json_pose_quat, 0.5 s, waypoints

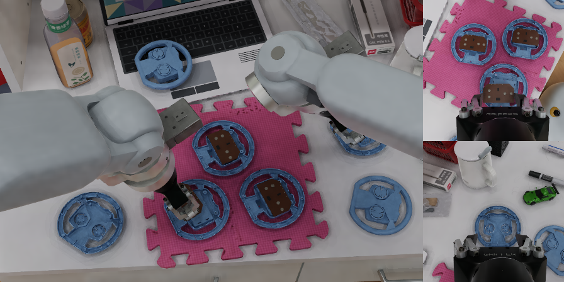R 622 -246 50, 17 -47 -87, -94 -34 0, 74. L 513 48 57, 11 -23 -97, -89 -45 0, 61. Camera 86 59 1007, 48 -6 -87, -13 -99 0
{"right": {"position": [0.622, -0.246, 0.050], "rotation": [0.149, 0.790, -0.556, 0.210], "gripper": 0.074}, "left": {"position": [0.513, 0.048, 0.057], "rotation": [0.069, 0.844, -0.520, 0.111], "gripper": 0.061}}

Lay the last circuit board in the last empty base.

{"right": {"rotation": [0.150, 0.790, -0.555, 0.211], "gripper": 0.075}, "left": {"position": [0.504, 0.041, 0.059], "rotation": [0.080, 0.801, -0.584, 0.104], "gripper": 0.050}}
